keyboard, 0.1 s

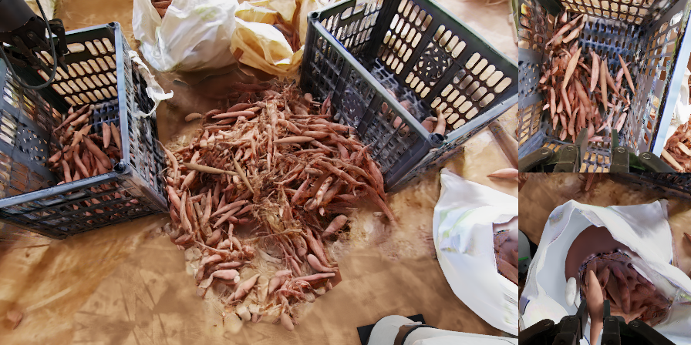R 577 473 84, -7 100 4, 69 2 73, 20. L -446 435 453, 0 100 0, 90 0 43, 28. Camera 801, -3 91 42, 100 3 0

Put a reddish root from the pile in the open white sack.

R> d5 f14 s2 x20 L> x1
